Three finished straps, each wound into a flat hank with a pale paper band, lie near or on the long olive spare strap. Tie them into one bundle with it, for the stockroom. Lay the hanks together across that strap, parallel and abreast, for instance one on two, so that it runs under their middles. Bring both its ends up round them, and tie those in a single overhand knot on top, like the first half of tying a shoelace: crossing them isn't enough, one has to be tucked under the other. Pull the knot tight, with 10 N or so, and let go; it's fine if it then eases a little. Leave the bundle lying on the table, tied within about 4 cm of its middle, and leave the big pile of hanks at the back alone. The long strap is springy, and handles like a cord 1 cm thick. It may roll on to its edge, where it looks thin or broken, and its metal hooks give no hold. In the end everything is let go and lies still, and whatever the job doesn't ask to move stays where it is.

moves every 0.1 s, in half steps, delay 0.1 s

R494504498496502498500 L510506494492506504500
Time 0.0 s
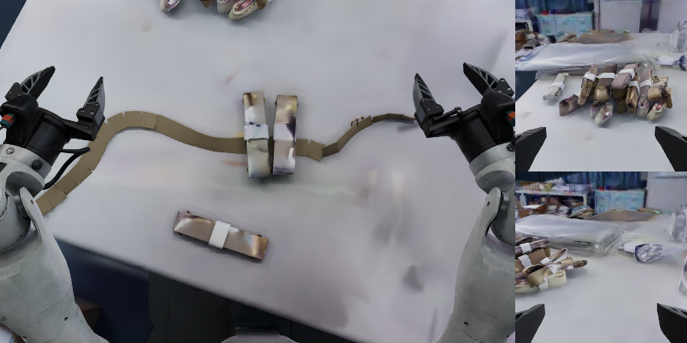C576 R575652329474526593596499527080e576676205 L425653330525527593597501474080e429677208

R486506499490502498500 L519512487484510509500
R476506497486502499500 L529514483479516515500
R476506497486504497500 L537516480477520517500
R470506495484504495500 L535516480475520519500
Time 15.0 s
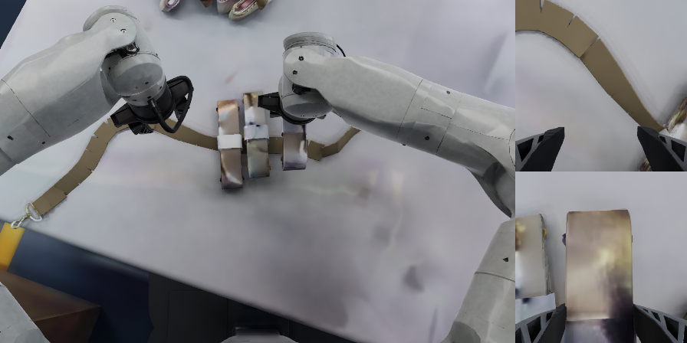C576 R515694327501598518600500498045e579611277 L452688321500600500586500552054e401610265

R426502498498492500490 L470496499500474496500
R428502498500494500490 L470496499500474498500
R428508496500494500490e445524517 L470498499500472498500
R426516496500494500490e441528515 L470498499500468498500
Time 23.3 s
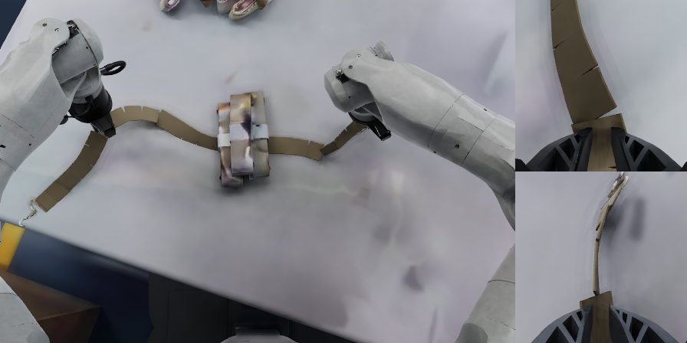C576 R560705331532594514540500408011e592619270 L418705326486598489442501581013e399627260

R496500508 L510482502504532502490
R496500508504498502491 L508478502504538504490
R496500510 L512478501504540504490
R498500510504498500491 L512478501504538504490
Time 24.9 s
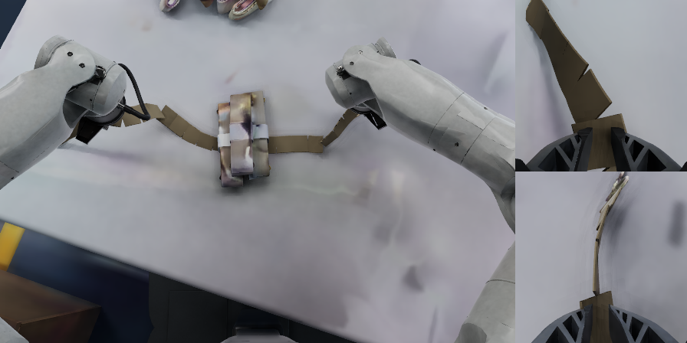C576 R557704339527593524543511411011e591619270 L428687326480596521549491587013e392616254

R498502506502500500491 L520478505504538506490e494478494
R498502506 L520476505504538506490e494476494
R496502504 L520474505504538506490
R498502502 L522476507504538506490
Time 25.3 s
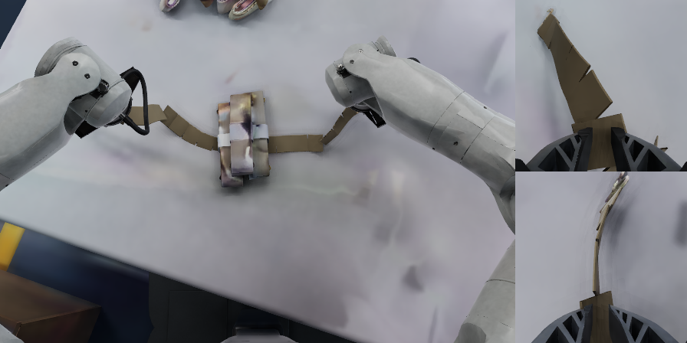C576 R557704340527593525543512411011e591619270 L433683327483594529571492569013e391613253

L524478507504538506490
L526478507506538506490
L528476507506538506490
L528476507504538508490e500480500
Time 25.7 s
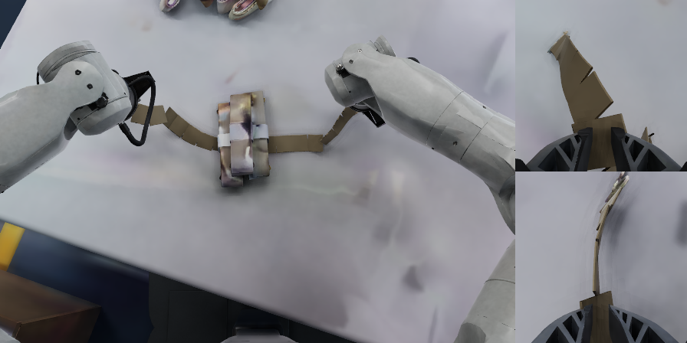C576 R556704340527593525543512411011e591619270 L438678328488592536588493546013e390611252

L530476509504538508490e502478502
L530476509504540508490
L532478508504540508490
L532478506506538506490
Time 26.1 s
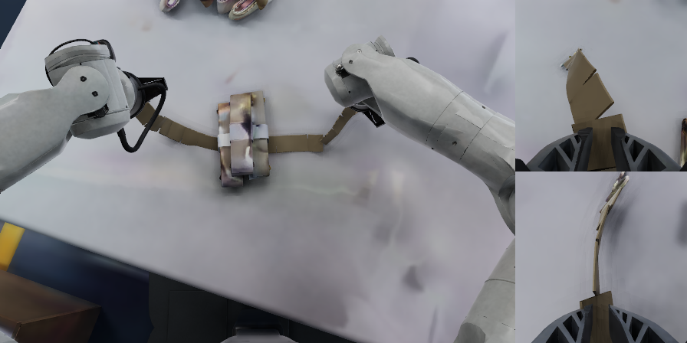C576 R556704340527593525543512411011e591619270 L444674330494591541598498519013e390608252

L534480506504538506490
L532480504504538506490
L534480506504538506490
L534480504504538506490
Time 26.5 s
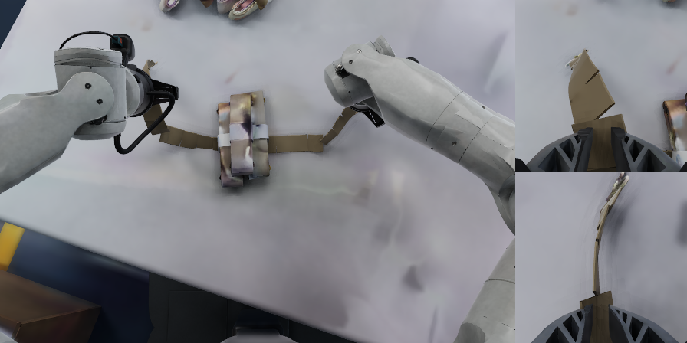C576 R556704340527593525543512411011e591619270 L450670331502590544600502491013e390607252

L536480504504538506490
L536482502504538506490
L536482502504538506490
L536484502504538504490
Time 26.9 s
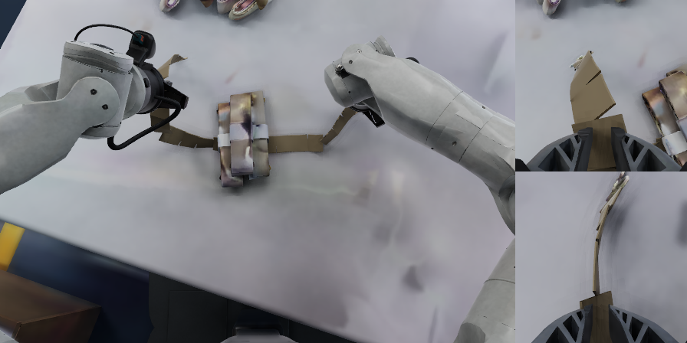C576 R556704340527593525543512411011e591619270 L457667331511589545593507463013e391607253

L538486502504538504490
L536488500502538506490
L538490498502538506490e509476512
L538490498502538504490e510454509
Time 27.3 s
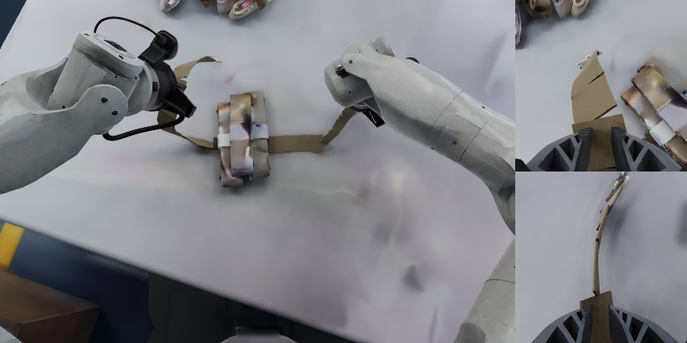C576 R556704340527593525543512411011e591619270 L466664331521588542578511438013e392605255

L532490498502538506490
L530490501502536506490
L534492498502536506490
L536494498502538506490e521460515
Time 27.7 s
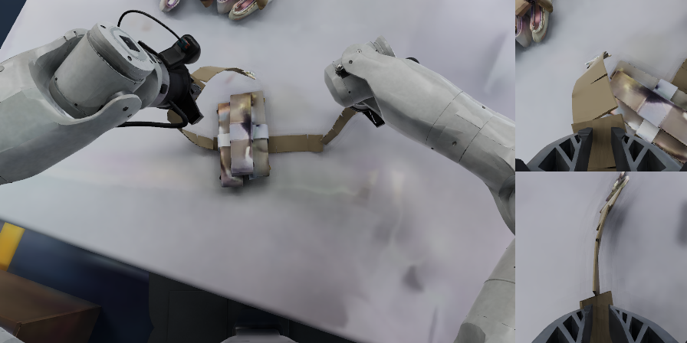C576 R556704340527593525543512411010e591619270 L473663330529588536557515419013e395598257

L538494496502538506490e525450517
L532494498502536508490
L536496496502536506490
L540498494502538506490
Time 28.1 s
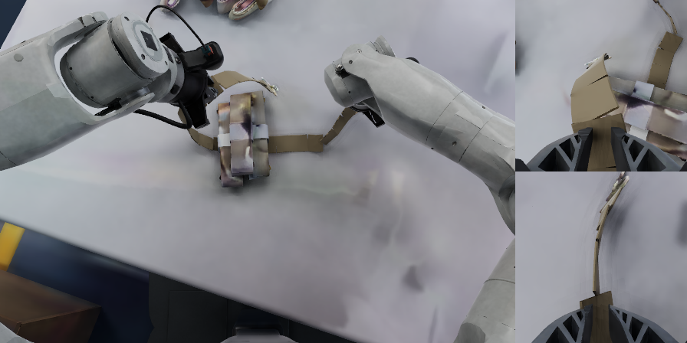C576 R556704340527593525543512411010e591619270 L482662328535589528531517407013e400591261

L542502492500538506490
L542502492500538506490
L542506490502538506490e537474522
L543508488502536506490
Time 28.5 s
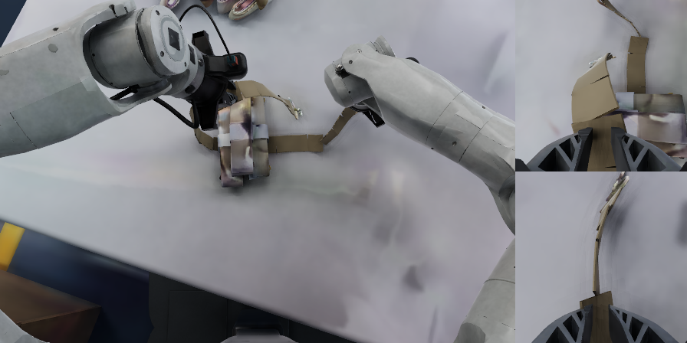C576 R556704340527593525543512411010e591619270 L491663325539590518502519402013e407587265

L543510486500536506490
L543510488500536506490
L528508493500522504490
L522508493500516502490
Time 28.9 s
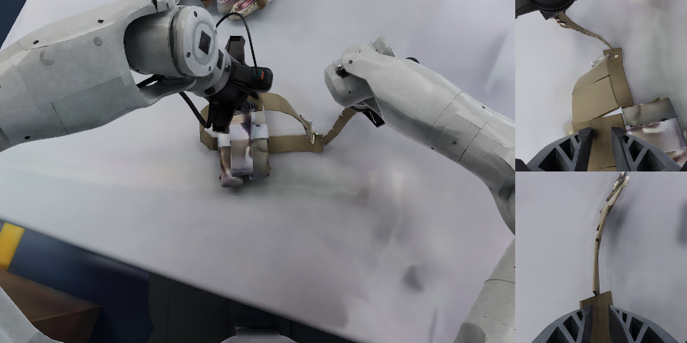C576 R556704340527593525543512411010e591619270 L499664322539592509479519404013e414584269

L522508493500518502490
L524508491498518504490
L520508495498516502490
L512506497500510502490e508510510
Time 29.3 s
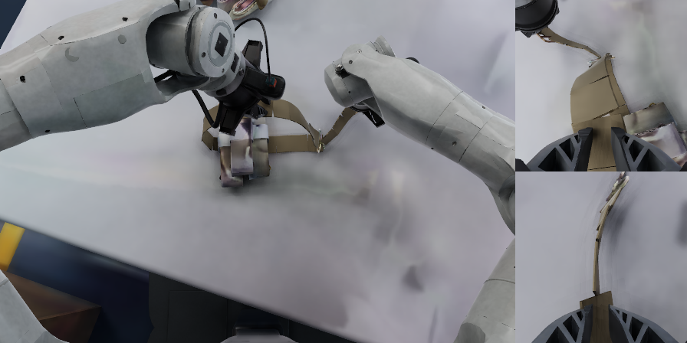C576 R556704340527593525543512411010e591619270 L504665320539592504466518408013e418584272

L508506498500506502490
L514502495500508500490
L514502497500510500490
L514502497500510500490
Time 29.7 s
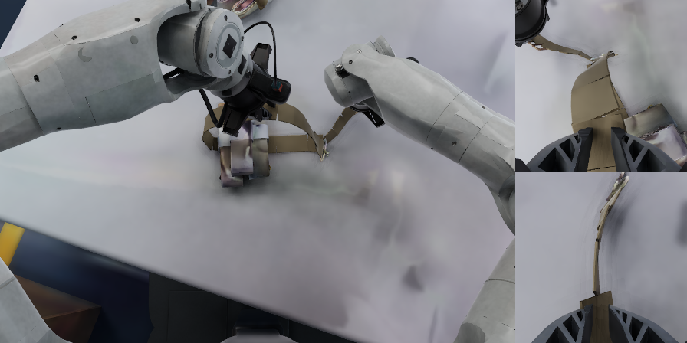C576 R556704340527593525543512411010e591619270 L505666319538592501461518410013e420585273

L514502497500508502490
L510502500
L504500502
hold
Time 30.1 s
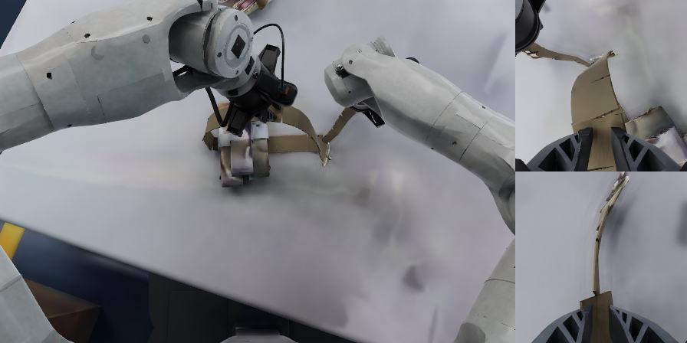C576 R556704340527593525543512411010e591619270 L507667319537593500457517411013e422585274

hold
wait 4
L513524485502510502490
L527548473502520506490
L521542471498516506490
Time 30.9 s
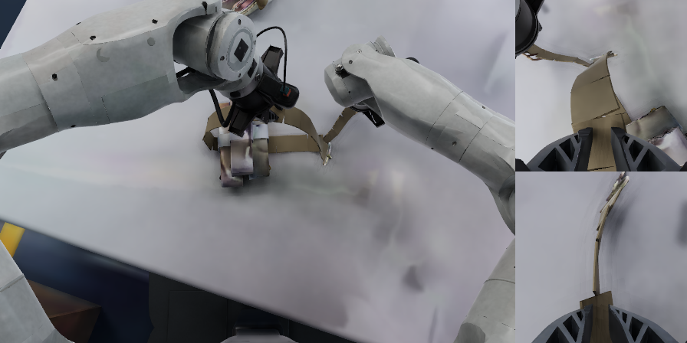C576 R556704340527593525543512411010e591619270 L510671317536593499451518415013e424586275

L511546481500512506490
L509560486502514508490
L511574477502516510490
L507546486500510506490e515528513
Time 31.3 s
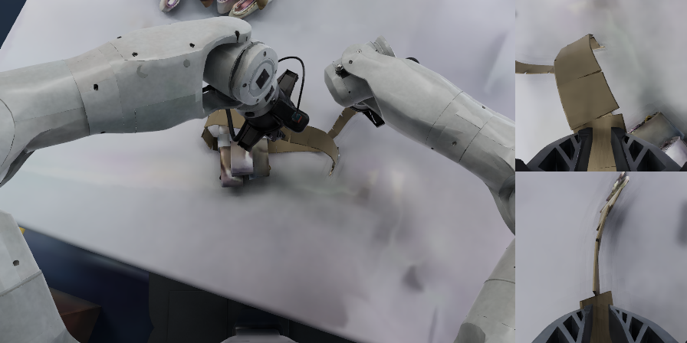C576 R556704340527593525543512411010e591619270 L513682314531595497442517420013e428590278

L484540503502500506490e498528508
L469548524506494508490
L461556522504494510490
L459544520504494510490
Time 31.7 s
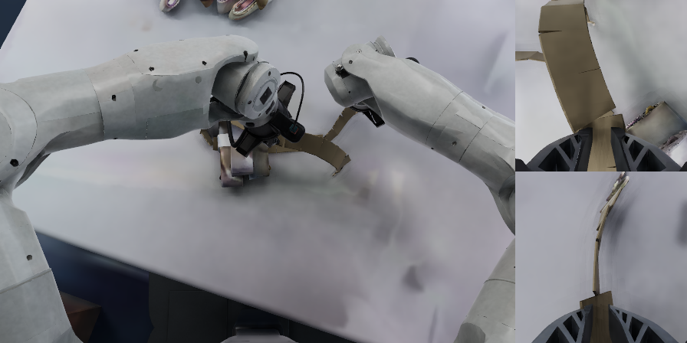C576 R556704340527593525543512411010e591619270 L508691316526597501442516420013e429594280

L459532520506494510490
L463524520506494508490
L473518513502496506490
L476514509502496506490
